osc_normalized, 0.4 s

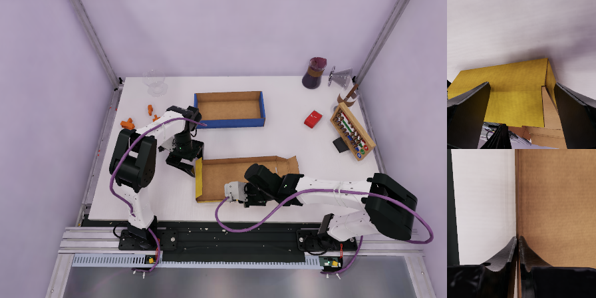R 137 -40 43, 13 58 -80, 98 5 20, 3. L 264 154 45, -19 4 -98, 93 -32 -19, 78. Camera -179 25 966, 49 2 -87, 1 -100 -2

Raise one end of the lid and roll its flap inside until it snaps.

[0.032, -0.002, 0.003, -0.017, 0.204, 0.005, 1.00, -0.002, -0.012, -0.004, -0.004, -0.013, 0.021, -0.81]
